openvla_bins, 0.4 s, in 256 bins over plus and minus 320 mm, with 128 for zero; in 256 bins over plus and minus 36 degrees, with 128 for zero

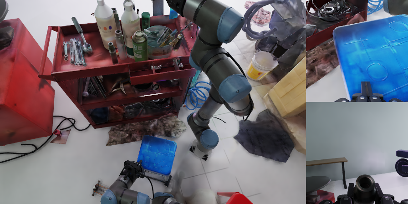R -9 -391 535, -67 -68 31, 74 -55 40, 31. L -73 349 988, 37 -21 91, 86 45 -25, 0. Camera 1296, 0 -50 -87

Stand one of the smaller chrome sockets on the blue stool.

103 156 135 141 127 83 1 128 128 128 128 128 128 1
